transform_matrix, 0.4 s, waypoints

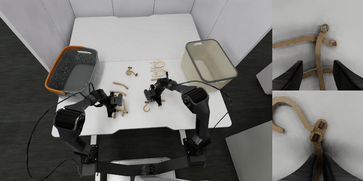R 331 -101 16, -5 21 -98, 97 24 0, 10. L 262 149 73, 2 -35 -94, -99 9 -6, 44. Camera -117 46 993, 48 -3 -88, -6 -100 0
right matrix: -0.232 0.972 -0.046 0.331 0.949 0.237 0.207 -0.101 0.212 0.004 -0.977 0.016; gripper: 0.010
left matrix: -0.106 -0.994 0.021 0.262 -0.933 0.092 -0.348 0.149 0.344 -0.056 -0.937 0.073; gripper: 0.044

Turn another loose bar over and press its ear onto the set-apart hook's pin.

right matrix: -0.229 0.971 -0.067 0.332 0.946 0.238 0.220 -0.099 0.230 -0.013 -0.973 0.015; gripper: 0.024
left matrix: -0.112 -0.993 0.032 0.263 -0.943 0.096 -0.320 0.132 0.315 -0.066 -0.947 0.036; gripper: 0.028
